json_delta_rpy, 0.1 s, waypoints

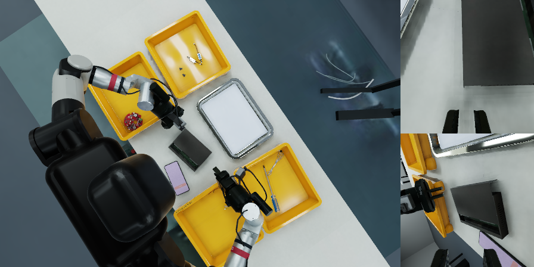R 270 -152 146, -10 80 -59, -16 -60 -78, 29. L 252 126 47, 13 -61 -78, -97 -22 1, 10. Camera 287 -6 1221, 2 3 -100, 83 -56 0

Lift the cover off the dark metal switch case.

{"right": {"position": {"x": 8.7, "y": -15.6, "z": 8.0}, "rotation": {"roll": 2.2, "pitch": 2.6, "yaw": -1.8}}, "left": {"position": {"x": 4.5, "y": -1.0, "z": 3.0}, "rotation": {"roll": -0.4, "pitch": -0.6, "yaw": -0.2}}}
